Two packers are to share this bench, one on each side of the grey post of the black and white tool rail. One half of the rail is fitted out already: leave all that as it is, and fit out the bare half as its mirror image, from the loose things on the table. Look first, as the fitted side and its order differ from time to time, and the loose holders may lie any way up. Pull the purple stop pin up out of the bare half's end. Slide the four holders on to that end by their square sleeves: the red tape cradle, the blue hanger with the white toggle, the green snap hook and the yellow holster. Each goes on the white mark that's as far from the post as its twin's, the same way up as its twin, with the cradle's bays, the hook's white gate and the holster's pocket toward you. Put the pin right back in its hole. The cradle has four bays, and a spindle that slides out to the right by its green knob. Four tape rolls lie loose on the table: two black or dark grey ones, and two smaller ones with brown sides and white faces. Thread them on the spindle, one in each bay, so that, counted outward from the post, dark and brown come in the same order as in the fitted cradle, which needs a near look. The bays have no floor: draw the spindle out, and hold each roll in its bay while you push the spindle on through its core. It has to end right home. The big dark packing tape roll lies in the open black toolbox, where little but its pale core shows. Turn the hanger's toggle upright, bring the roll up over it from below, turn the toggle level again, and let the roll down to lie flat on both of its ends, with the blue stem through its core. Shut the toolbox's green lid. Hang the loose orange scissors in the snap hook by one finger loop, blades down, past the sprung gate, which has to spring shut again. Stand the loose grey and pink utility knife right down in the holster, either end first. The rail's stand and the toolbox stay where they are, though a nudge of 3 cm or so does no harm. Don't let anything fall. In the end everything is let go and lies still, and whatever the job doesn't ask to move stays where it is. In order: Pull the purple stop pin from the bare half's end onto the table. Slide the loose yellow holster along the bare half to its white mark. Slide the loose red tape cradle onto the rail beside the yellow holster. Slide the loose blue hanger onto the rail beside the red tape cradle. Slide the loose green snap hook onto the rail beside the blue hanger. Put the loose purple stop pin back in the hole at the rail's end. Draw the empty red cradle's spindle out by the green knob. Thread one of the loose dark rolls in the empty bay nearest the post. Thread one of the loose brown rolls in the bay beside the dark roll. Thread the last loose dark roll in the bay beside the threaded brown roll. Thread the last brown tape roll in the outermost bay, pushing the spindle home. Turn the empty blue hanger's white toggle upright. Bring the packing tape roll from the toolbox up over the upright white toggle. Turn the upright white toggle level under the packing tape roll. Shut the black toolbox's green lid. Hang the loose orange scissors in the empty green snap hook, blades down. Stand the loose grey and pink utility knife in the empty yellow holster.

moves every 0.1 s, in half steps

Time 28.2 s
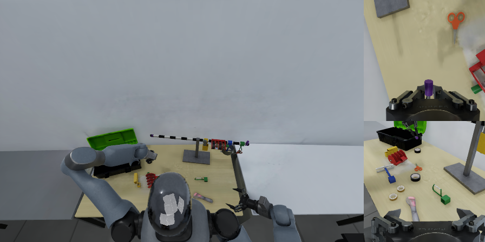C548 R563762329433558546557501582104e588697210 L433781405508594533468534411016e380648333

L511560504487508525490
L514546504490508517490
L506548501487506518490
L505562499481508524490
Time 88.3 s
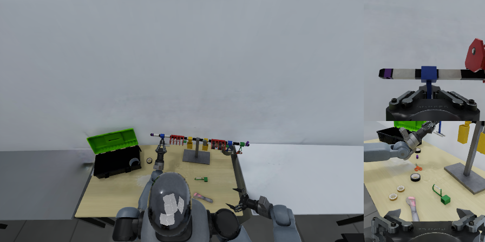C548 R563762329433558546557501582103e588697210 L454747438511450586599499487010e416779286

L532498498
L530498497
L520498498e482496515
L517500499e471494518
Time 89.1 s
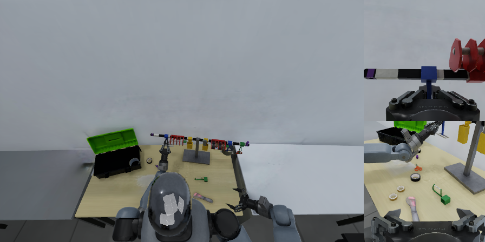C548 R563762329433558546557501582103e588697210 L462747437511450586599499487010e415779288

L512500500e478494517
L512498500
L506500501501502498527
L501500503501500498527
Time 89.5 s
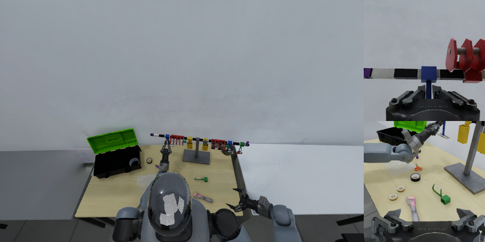C548 R563762329433558546557501582103e588697210 L463747436511450586599499486022e413778290

L499500502502500501521
L499498502500500500506
hold
hold
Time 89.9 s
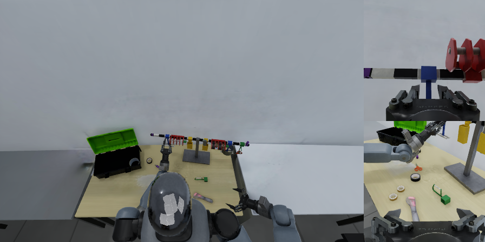C548 R563762329433558546557501582103e589697211 L463747436511450586599499486035e413778290

hold
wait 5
R478504522503490490460 L496502484
R458508543507482481460 L494504466
R455502536506484485460 L496506467
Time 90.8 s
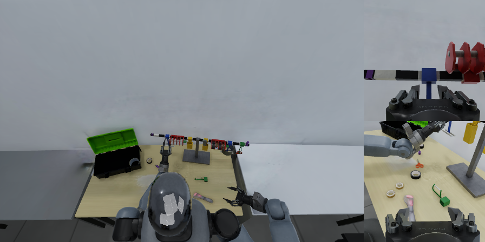C548 R559763334434562543551494586068e594697215 L463747433511450586599499486035e411778287

R459502534506480482474 L495502465
R459508541507476476486 L493502456e472494469
R457508542508472475494 L495504469e474494482
R460510536506472474500 L503500488
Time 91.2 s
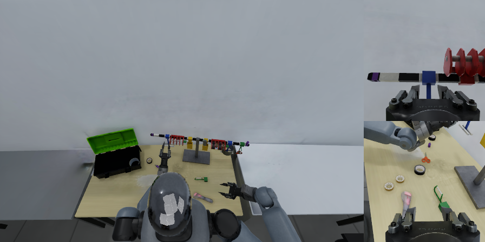C548 R552766342439572535533483593048e606698227 L462748427511450586599499487035e408778283

R466510533508470475500 L502498497
R469510528507470476500
R477512526505472475500
R478512524505470475500
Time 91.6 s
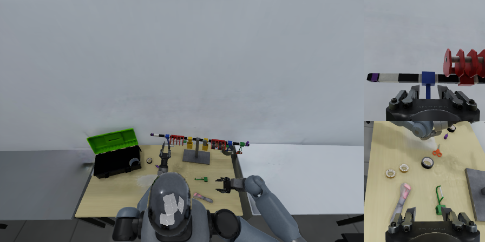C548 R546769348447581526508475596048e616696244 L462748427511450586599499487035e408777283

R481512521506470478500
R484514519506470478500 Le487496506
R488516516504470477500 Le487496506
R488516516504470477500
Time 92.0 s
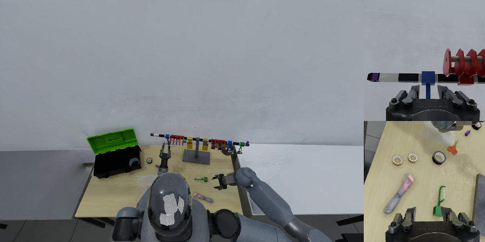C548 R543772352457588519482471594048e623695261 L462748427511450586599499487035e406777284

R492518516504470477500
R494520515503470479500
R494520515505470480500
R494520515505470480500
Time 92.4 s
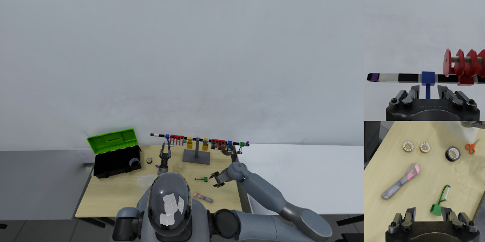C548 R542776355468594514457473586048e625693278 L462748427511450586599499487035e406777284

R493520512503470479500
R494520510503468479500
R494522510505468480500
R496522511505470480500
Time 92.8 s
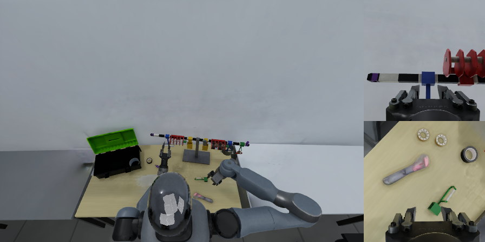C548 R541780358480597512434478572048e624691293 L462748427511450586599499487035e406777284

R495524509505470480500
R495524509505468480500
R494524506503468479500
R494524510505468480500
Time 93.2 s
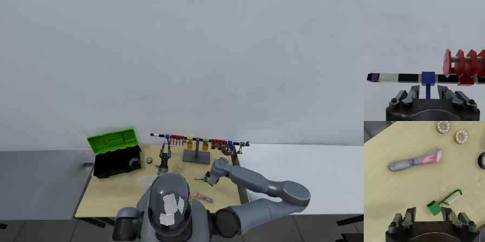C548 R540784361493599513417487554048e621690307 L462748427511450586599499487035e406777284

R494526510505468480500e477482566 Le490496506
R495526509505470480500e474480566 Le490496506
R495522513507468481500
R496524511505468480500
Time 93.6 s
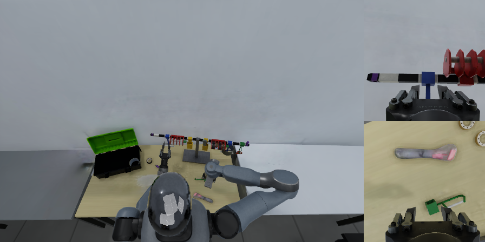C548 R538789364504598517405498532048e616688320 L462748427511450586599499487035e405777285

R495524509504472481500
R495522509504476486500
R497518505503480488500e475482538
R501510503501490494500e482478526
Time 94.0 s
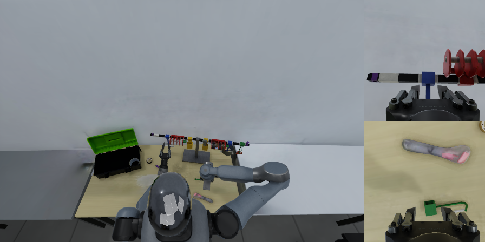C548 R537793365510597521402507516048e611686329 L462748427511450586599499487035e405777285

R500506507503492495500
R499508509504490493500
R497510505502488492500
R498512503502488492500
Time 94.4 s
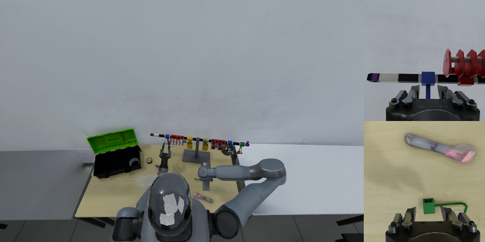C548 R537795366513596525401511509048e608685333 L462748427511450586599499487035e405777285

R500512504502488492500e476484528
R501508503500492496500e481480521
R501502505
hold
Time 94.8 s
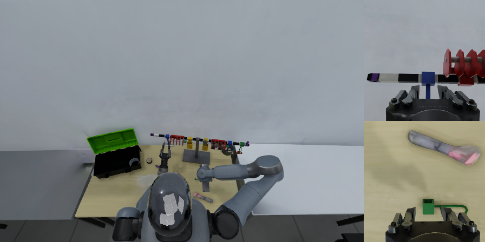C548 R536796367514596526401514504048e605683337 L462748427511450586599499487035e405777285

hold
hold
R502526508
R504552516
R508550510
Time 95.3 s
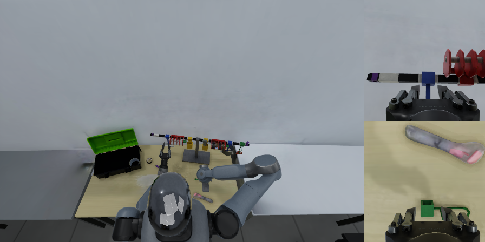C548 R537802369514596526401513504048e604685338 L462748427511450586599499487035e405777285

R508534507
R506528506e489506514
R506528506e487506513
R506514506501502498460
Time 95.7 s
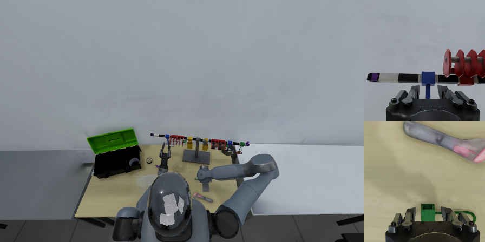C548 R538808370514596526401514504042e602686340 L462748427511450586599499487035e405777285

R503504502501502498460
R500500500500500500464
R500500500500500500474
R500500500498500499474
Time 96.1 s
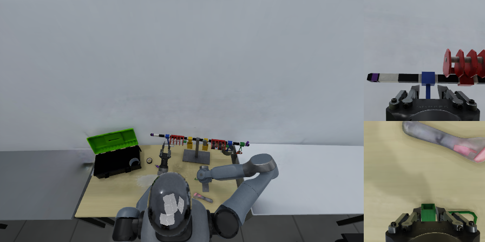C548 R538808370515595526401514505027e602686341 L462748427511450586599499487035e405777285

R500500500498500499474
R500478500
R503456499
R499444502
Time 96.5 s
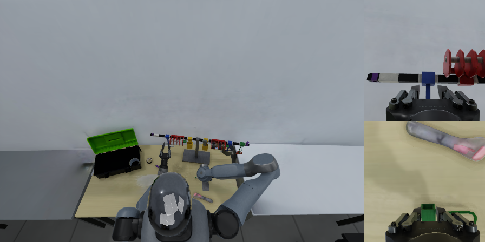C548 R538802370515596525401515505027e603684339 L462748427511450586599499487035e405777285

R498444499
R498466499
R497488501
hold
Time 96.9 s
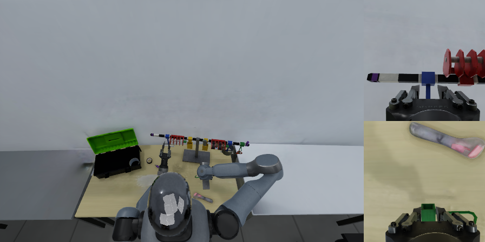C548 R538797370515596526401514505027e604681338 L462748427511450586599499487035e404776284

hold
hold
R480494509505484496490 L504522481494506515512
R462490521509470493490 L508544463486510527512
R451490524510466492490 L507548457484512530508
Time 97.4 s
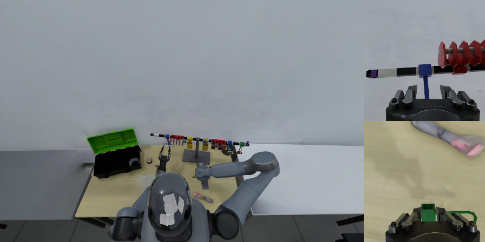C548 R533795373514594532402518492027e600680342 L463754422521458588598511482046e397773280

R452490525511466493490 L513536459485516529500
R452490525511464493490 L509528466485516529500
R452492522510466492490e450476538 L511526467488516528500e443464475
R452492522510466492490e445474537 L510520468488518528500e446462482
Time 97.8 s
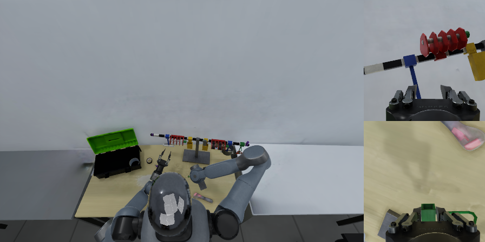C548 R523794378511591541407524472027e592677348 L465761416537471588592526470047e385766275

R455490529511466490490 L506522474488518528500
R456490527511466490490 L504514477490518529500
R453490528511466493490 L506514478488518528500
R456492527510466492490 L505508480491520527500
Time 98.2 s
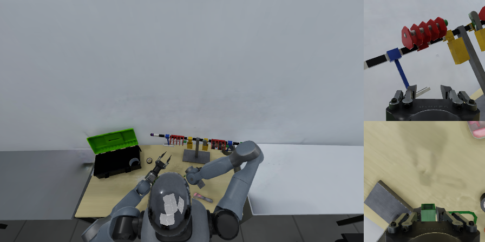C548 R512791384503586551421534449027e582673354 L466767410555492583577543453047e371755275

R456492527511466490490 L507506481491522527500
R455490529512468491490 L504506486493520528500
R454492526510468492490 L506504485493520528500
R455492529510466492490 L506504485493520528500
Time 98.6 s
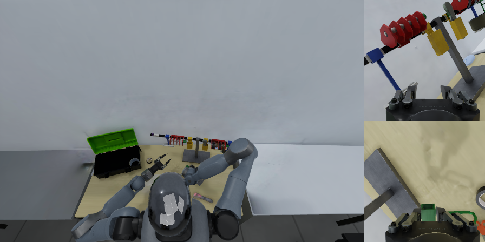C548 R501789390495582558439543434027e575671358 L467770406567511573558553439047e362745279

R457490530511466490490 L507502488495522527500e478468522
R458490528511468490490 L507504488494522526500e484474523
R455490529511468493490 L502504492495520527500
R457492530511468493490 L503502490497522528500
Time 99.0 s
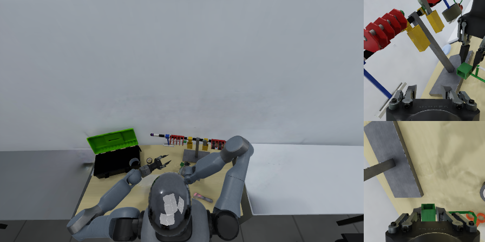C548 R491787395484577561460552424027e569667359 L468773403574529561535560428047e358739285

R460492528511468490490 L504506489495520527500
R477494519506482494490 L503500495498512515500
R481494517505486496490 L505500496500510512500
R476496516506480494490 L504508493497512517500
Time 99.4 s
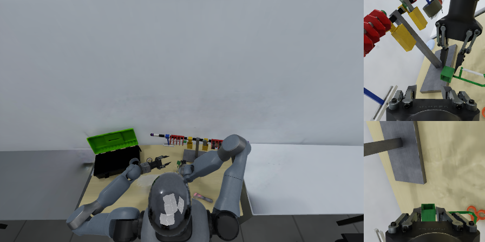C548 R485785399477575562475557422027e565665360 L468774401575540552519562424047e357736290

R478496517506482494490 L501504498498510515500
R485496514505488496490 L501502498500508512500
R492498509504494498490 L501508494497512517500
R500500504 L502508492498516520500
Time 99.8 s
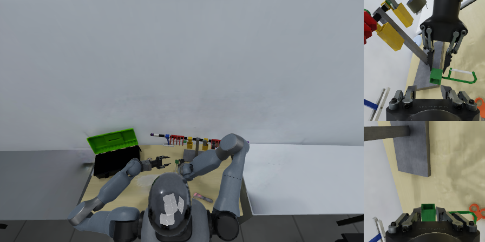C548 R482785401474574562482560422027e563663360 L469776399574550544504562422047e357735294

L503502499500512516500
L504508498500510516500
L503508495500512516500
L504506493498512515500
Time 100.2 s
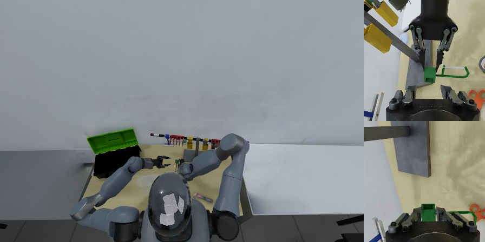C548 R482785401474574562483560422027e563663360 L469778398572559538491561421047e358735299

L504504498500510512500
L503500499501504505500
hold
hold
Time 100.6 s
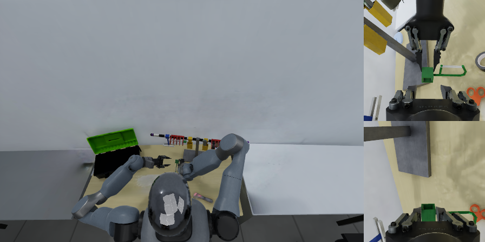C548 R482785401474574562483560422027e563663360 L469778397570562535485561422047e359735302

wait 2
L518512509
L531522514
L528520512
L518516513
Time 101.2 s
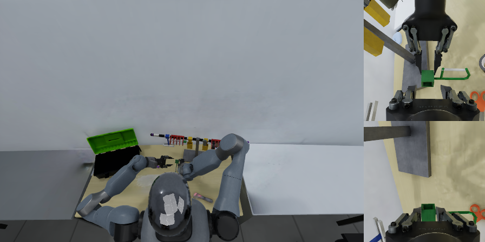C548 R482785401474574562483560422027e563663360 L474782399570562535485561422047e362739305

L516516512
L515514509
L508508507
L508506507
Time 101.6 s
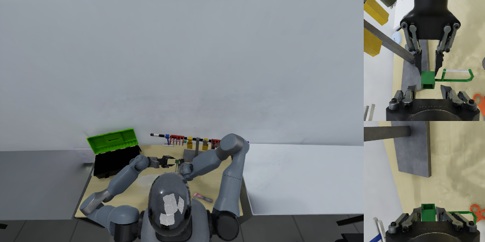C548 R482785401474574562483560422027e563663360 L477784401570562535485561422047e364741307

L508506507
L509508505
L508508507
L508508507
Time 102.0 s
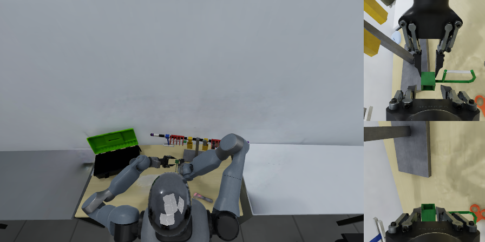C548 R482785401474574562483560422027e563663360 L478786401570562535485561422047e366742308

L508506507
L506504506
L502502504500500500460
L501500503500500500460
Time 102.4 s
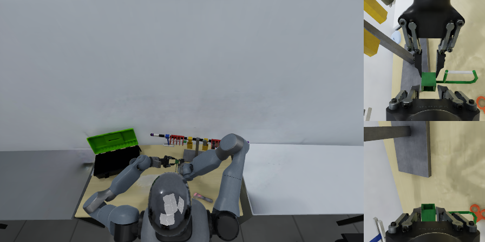C548 R482785401474574562483560422027e563663360 L479787402570562535485561422031e367743309

L499500502500500500465
L500500500500500500474
L500500500500500500474
L500500500500500500474
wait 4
R500500500500500500521
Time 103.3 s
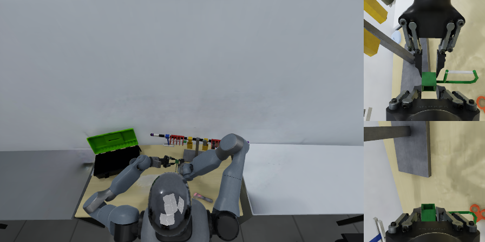C548 R482785401474574562483560422028e563663360 L479787402570562535485561422027e367743309

R500500500500500500521
R500500500499500502517
R500500500499500502505
hold
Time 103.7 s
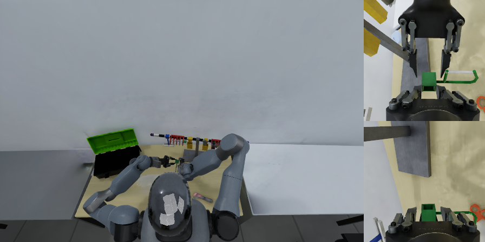C548 R482785401474574562482560422046e563662359 L479787402570562535485561422027e367743309

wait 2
R506480482
R513460466
R516450454
R514450453
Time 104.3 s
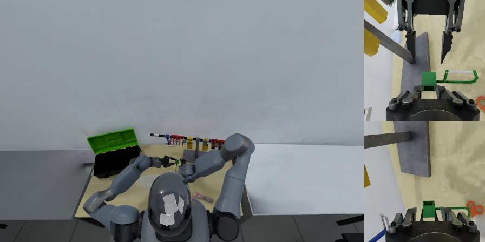C548 R485777395474574562482560422046e567658356 L479787402570562535485561422027e366743308

R507470469e500464481 L472496497505500496490
R500490488e485476494 L440492495509500493490
L425496493509498496490
R500502496 L459498494
